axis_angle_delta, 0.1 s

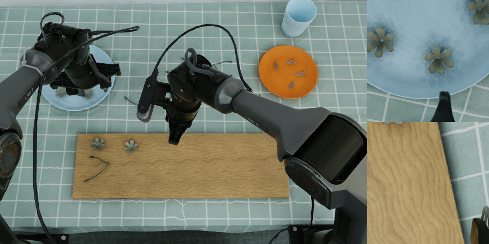R 278 0 69, 3 14 -99, 96 -28 -1, 5. L 359 184 73, 6 -2 -100, 19 -98 3, 43. Camera -2 10 847, 34 -3 -94, -3 -100 2

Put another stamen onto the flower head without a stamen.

right position: -2.8 7.0 0.9; rotation: 0.00 -0.15 0.99 6.8; gripper: 0.0
left position: 1.2 2.4 -0.3; rotation: 0.03 0.21 0.98 14.8; gripper: 4.3
